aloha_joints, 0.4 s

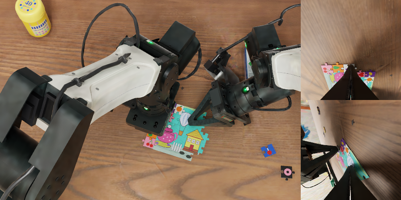R joints 14 128 73 -33 -55 3, 329 -21 12, -20 80 -57, 10 -56 -82, 0. L joints -31 119 78 -48 -1 -104, 325 55 16, 3 1 -100, 95 -31 2, 0. Camera 5 1 850, 39 7 -92, 6 -100 -5
[-0.549, 2.085, 1.364, -0.835, -0.022, -1.812, 0.00, 0.252, 2.242, 1.266, -0.574, -0.964, 0.053, 0.00]

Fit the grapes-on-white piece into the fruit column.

[-0.558, 2.041, 1.370, -0.867, -0.019, -1.821, 0.00, 0.252, 2.265, 1.239, -0.559, -0.864, 0.067, 0.00]
